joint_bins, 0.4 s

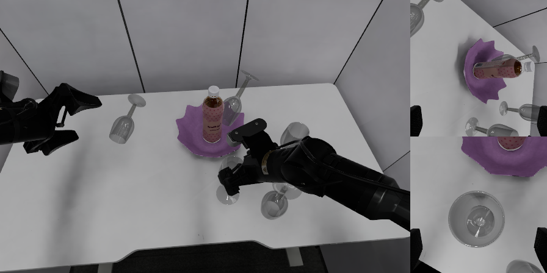R joints 41 82 -59 -8 42 18, 284 -93 201, 44 28 -85, 46 -89 -5, 99. L joints 9 76 -71 -45 61 -2, 355 232 318, 57 -52 -63, 18 -67 72, 99. Camera 28 8 702, 57 -4 -82, -7 -100 0

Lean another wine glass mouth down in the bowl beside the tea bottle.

130 127 129 125 129 129 254 128 128 128 128 128 128 254
